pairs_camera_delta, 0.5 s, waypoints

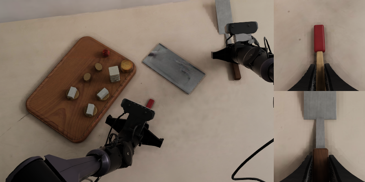R 302 -131 1082, -5 -24 97, 100 -8 3, 20. L 13 87 987, 28 -29 92, 91 40 -15, 10. Camera 949, 0 -41 -91

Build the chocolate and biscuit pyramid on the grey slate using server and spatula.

R: position x=+0 y=-13 z=-29 rotation rx=+3.2 ry=-0.5 rz=+0.4 grip=-20 | L: position x=+0 y=-13 z=-28 rotation rx=+0.2 ry=+0.4 rz=-0.3 grip=-10
